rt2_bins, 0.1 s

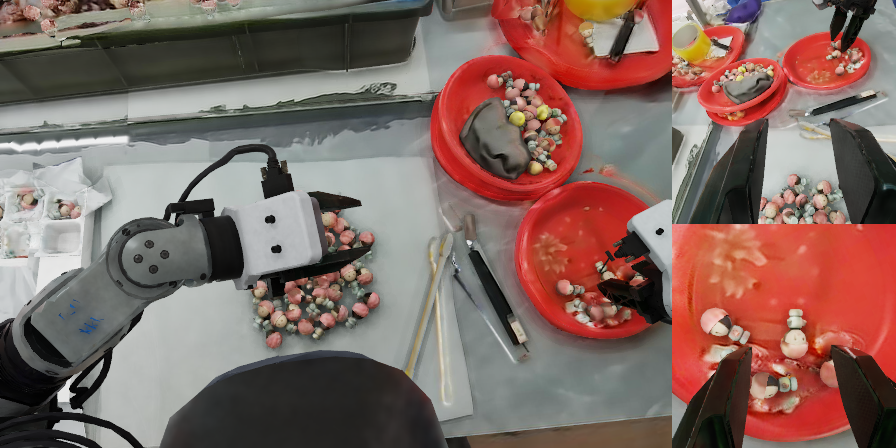R 174 -343 44, 38 13 -92, 27 -96 -2, 42. L 235 -42 208, 10 -91 -40, -97 -1 -22, 33. Camera 98 -4 675, 29 -5 -95, -17 -99 0

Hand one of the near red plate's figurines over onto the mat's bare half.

0 128 128 127 128 128 128 123 128 127 128 128 128 127 155
